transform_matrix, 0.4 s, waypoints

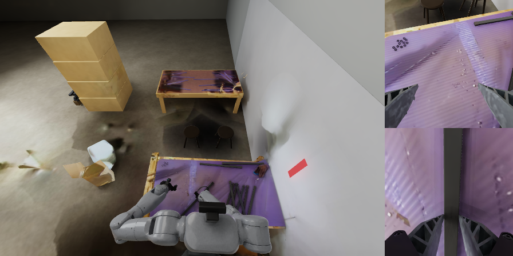R 290 53 23, 15 23 -96, -67 -69 -27, 20. L 354 287 230, 54 -17 -83, -28 -96 2, 83. Camera -58 67 1539, 63 4 -78, 5 -100 -1
right matrix: 0.729 -0.668 0.148 0.290 -0.682 -0.693 0.234 0.053 -0.054 -0.271 -0.961 0.023; gripper: 0.020
left matrix: 0.795 -0.281 0.537 0.354 -0.222 -0.960 -0.173 0.287 0.564 0.018 -0.826 0.230; gripper: 0.083

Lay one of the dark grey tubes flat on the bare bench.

right matrix: 0.729 -0.667 0.152 0.290 -0.682 -0.693 0.233 0.056 -0.051 -0.274 -0.961 0.022; gripper: 0.032
